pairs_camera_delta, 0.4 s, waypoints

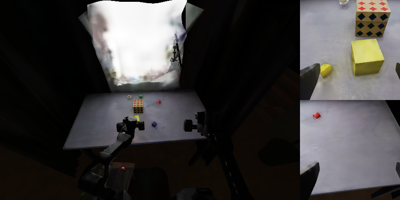R 280 134 713, 1 -11 99, 100 2 -1, 86. L -139 168 883, -9 -22 97, 99 -6 8, 86. Camera 877, 1 -70 -71

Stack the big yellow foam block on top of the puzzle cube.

L: position x=+28 y=+9 z=+54 rotation rx=+0.6 ry=+0.0 rz=-0.5
